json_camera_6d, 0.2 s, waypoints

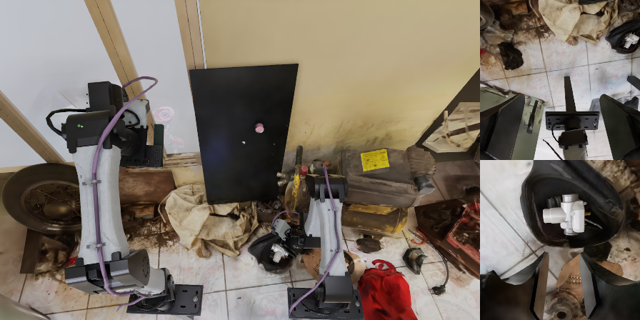R 200 360 1184, -44 27 86, 48 -73 48, 35. L -248 6 718, 2 9 100, 100 4 -3, 87. Camera 1379, 0 -56 -83
{"right": {"position": [0.200, 0.360, 1.184], "rotation": [-0.757, -0.624, -0.194, 0.483, -0.734, 0.477], "gripper": 0.035}, "left": {"position": [-0.248, 0.006, 0.718], "rotation": [0.038, -0.995, 0.090, 0.999, 0.036, -0.028], "gripper": 0.087}}

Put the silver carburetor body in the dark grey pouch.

{"right": {"position": [0.199, 0.342, 1.184], "rotation": [-0.758, -0.611, -0.227, 0.476, -0.757, 0.448], "gripper": 0.035}, "left": {"position": [-0.248, 0.006, 0.718], "rotation": [0.039, -0.995, 0.089, 0.999, 0.037, -0.029], "gripper": 0.087}}
